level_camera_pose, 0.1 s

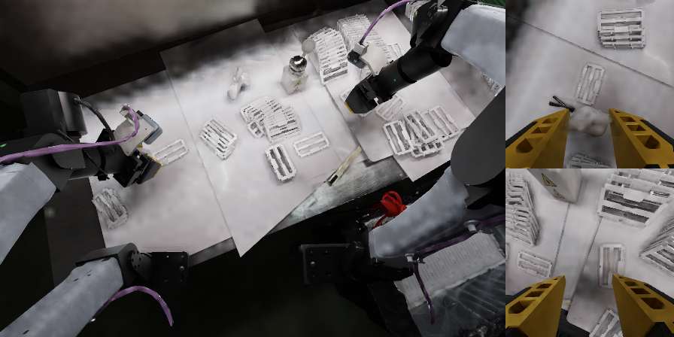R 257 495 331, -31 94 16, 73 13 67, 59. L -237 490 179, 26 89 38, 75 6 -65, 47. Camera 573, 0 96 29, 100 0 0
R564624333469594516573513567059 L441623295526589538575506435047

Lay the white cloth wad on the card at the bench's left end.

R571626338478594526575499566059 L436628289523594525575499433042
